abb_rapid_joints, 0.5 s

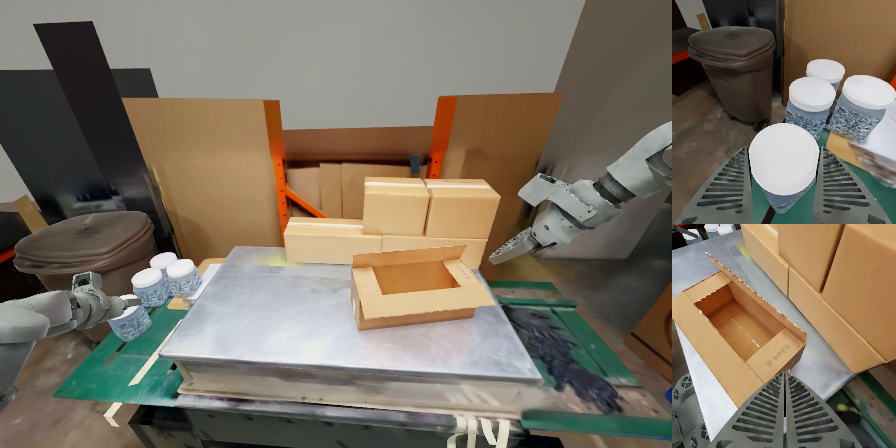R joints 54 -84 -101 -98 46 -44 58, 581 -354 176, 33 42 -85, 78 -62 0, 0. L joints -12 50 113 -21 -120 10 -11, 680 711 -69, 68 30 -67, 41 -91 0, 90. Base. Camera 60 28 577, 87 0 -50, -1 -100 -1
T_ROB_R: MoveAbsJ [53.7,-83.8,-101.4,-97.6,46.2,-43.6,57.6], vmax, fine, tool0;
T_ROB_R: g_MoveTo 0.0;
T_ROB_L: MoveAbsJ [-12.0,50.2,112.8,-20.7,-119.8,9.8,-10.8], vmax, fine, tool0;
T_ROB_L: g_MoveTo 90.3;
Set_base [0.0,0.0,0.0];

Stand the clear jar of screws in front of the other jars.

T_ROB_L: MoveAbsJ [-11.5,51.9,110.7,-23.6,-117.9,9.5,-9.2], vmax, fine, tool0;
T_ROB_L: g_MoveTo 115.1;
